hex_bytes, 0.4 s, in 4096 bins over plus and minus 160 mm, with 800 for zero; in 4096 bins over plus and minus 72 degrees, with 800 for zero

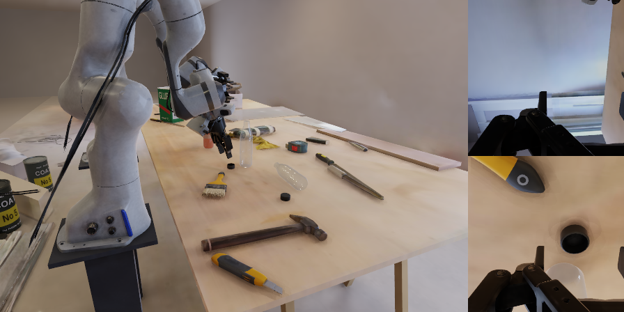R -33 382 1088, 27 95 14, -48 1 88, 65. L -11 143 1244, 52 4 -85, 5 100 8, 66. Camera 450, 0 34 94, 100 0 0

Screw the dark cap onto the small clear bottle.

7F97FD7FC80080080041180280180580080080040D
